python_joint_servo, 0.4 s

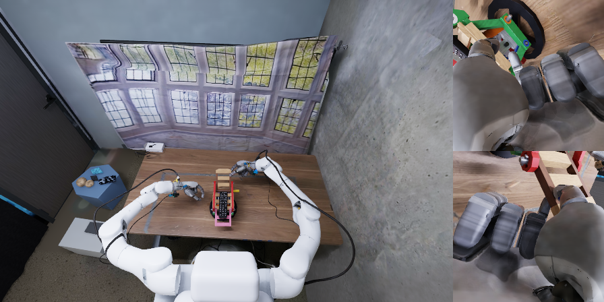R joints 12 -39 -69 -78 38 -30 39, 622 -18 223, -48 70 -54, -75 0 66, 10, tips -48 -158 229, -46 -175 228, -23 -147 130, -4 -151 127, 16 -156 123. L joints 0 70 79 -89 -27 -17 -32, 486 162 147, -50 -48 -72, 87 -28 -42, 20, tips -66 152 222, -66 180 222, -30 149 127, -9 149 125, 11 154 120. Camera -87 5 1293, 65 0 -76, 2 -100 1
right.servo_j([0.208, -0.687, -1.202, -1.356, 0.671, -0.527, 0.674])
right.gripper.move(0.010)
right.move_thumb(-0.048, -0.158, 0.229)
right.move_index(-0.046, -0.175, 0.228)
right.move_middle(-0.023, -0.147, 0.130)
right.move_ring(-0.004, -0.151, 0.127)
right.move_little(0.016, -0.156, 0.123)
left.servo_j([-0.006, 1.223, 1.372, -1.560, -0.466, -0.305, -0.552])
left.gripper.move(0.020)
left.move_thumb(-0.066, 0.152, 0.222)
left.move_index(-0.066, 0.180, 0.222)
left.move_middle(-0.030, 0.149, 0.127)
left.move_ring(-0.009, 0.149, 0.125)
left.move_little(0.011, 0.154, 0.120)

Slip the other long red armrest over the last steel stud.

right.servo_j([0.184, -0.725, -1.209, -1.424, 0.592, -0.326, 0.665])
right.gripper.move(0.000)
